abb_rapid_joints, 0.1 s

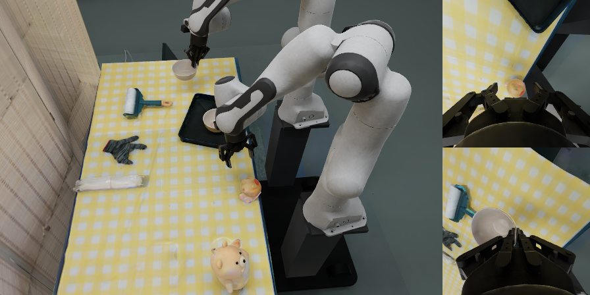R joints 26 3 -56 -144 27 149 -39, 433 -475 144, 19 12 -97, -83 -51 -22, 5. L joints -25 -2 -12 -152 11 130 -23, 285 64 108, -16 31 -94, -93 -38 3, 85. Camera 417 801 1142, -5 -61 -79, -100 8 0
T_ROB_R: MoveAbsJ [26.2,3.1,-55.6,-143.6,27.4,149.0,-38.9], vmax, fine, tool0;
T_ROB_R: g_MoveTo 5.2;
T_ROB_L: MoveAbsJ [-25.3,-1.9,-12.3,-151.6,10.7,130.5,-22.7], vmax, fine, tool0;
T_ROB_L: g_MoveTo 84.8;

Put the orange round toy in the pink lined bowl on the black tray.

T_ROB_R: g_MoveTo 0.1;
T_ROB_L: MoveAbsJ [-24.8,-5.7,-12.0,-155.3,12.6,129.0,-23.3], vmax, fine, tool0;
T_ROB_L: g_MoveTo 85.0;
